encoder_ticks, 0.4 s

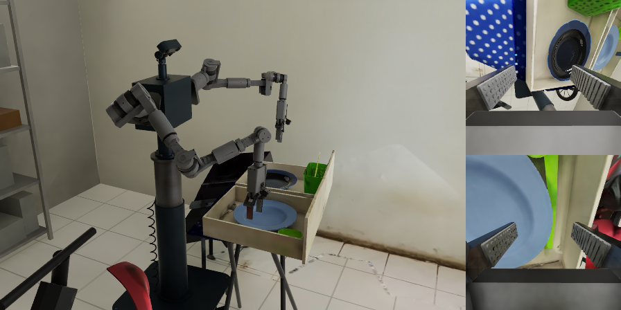R joints -46 70 79 -82 38 118 35, 519 -349 90, -1 -14 -99, -11 -98 14, 80. L joints 21 43 -37 -101 -98 72 -70, 455 262 198, 5 -43 -90, 12 -89 44, 79. Camera 939 -1738 866, -32 88 -34, 94 34 0
1527,2840,2945,1115,2484,3392,2443,80,2281,2541,1630,904,937,2872,1256,79

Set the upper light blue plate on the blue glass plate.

1501,2872,2925,1159,2450,3320,2434,81,2281,2541,1630,904,937,2872,1256,80
